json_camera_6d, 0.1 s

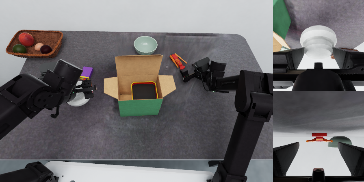R 279 -125 896, -45 -42 79, -87 41 -29, 85. L -221 0 583, -10 -7 99, -99 14 -8, 72. Camera 717, 3 -53 -85
{"right": {"position": [0.279, -0.125, 0.896], "rotation": [0.199, 0.811, 0.550, -0.868, 0.407, -0.285], "gripper": 0.085}, "left": {"position": [-0.221, 0.000, 0.583], "rotation": [0.134, 0.988, 0.083, -0.986, 0.141, -0.085], "gripper": 0.072}}

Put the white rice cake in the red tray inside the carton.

{"right": {"position": [0.278, -0.127, 0.894], "rotation": [0.200, 0.806, 0.557, -0.867, 0.410, -0.283], "gripper": 0.086}, "left": {"position": [-0.221, 0.000, 0.583], "rotation": [0.133, 0.988, 0.082, -0.986, 0.140, -0.086], "gripper": 0.031}}
